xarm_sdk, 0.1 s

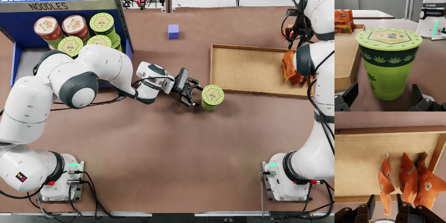R 587 -628 140, -58 5 -82, -10 -100 1, 41. L 350 -154 43, -31 -89 -34, -95 31 3, 90. Camera -91 13 1034, 35 1 -94, 0 -100 -1
right.set_servo_cartesian([586.9, -627.9, 139.9, 179.1, 35.4, -6.2])
right.set_gripper_position(385)
left.set_servo_cartesian([350.1, -153.9, 42.7, 175.0, -70.0, -103.6])
left.set_gripper_position(847)

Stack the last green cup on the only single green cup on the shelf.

right.set_servo_cartesian([569.2, -625.1, 121.9, 179.7, 35.1, -5.6])
right.set_gripper_position(379)
left.set_servo_cartesian([341.9, -180.7, 33.4, 176.1, -71.0, -106.1])
left.set_gripper_position(850)
